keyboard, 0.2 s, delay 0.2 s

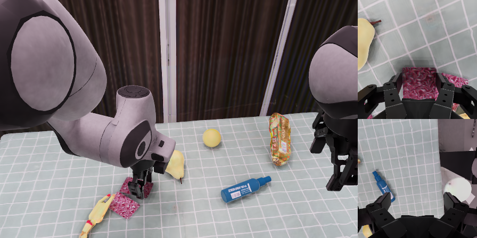R 275 424 356, -2 100 -1, -3 -1 -100, 85. L -100 682 504, -1 100 -2, -28 -2 -96, 54. Camera 718, 0 65 76, 100 0 0

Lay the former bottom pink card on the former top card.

L> a6 f4 s12 e4 x1
